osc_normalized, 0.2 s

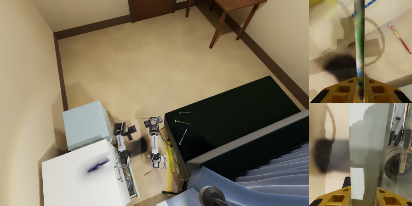R 257 -237 183, -1 3 -100, 1 -100 -3, 19. L 378 43 187, -10 8 -99, 84 -53 -13, 4. Camera 609 -64 1914, -43 17 -89, 36 93 0

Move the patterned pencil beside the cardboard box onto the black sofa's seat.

[0.000, 0.000, 0.000, 0.000, 0.000, 0.000, 1.00, 0.031, 0.177, 0.219, 0.008, -0.013, 0.190, 1.00]
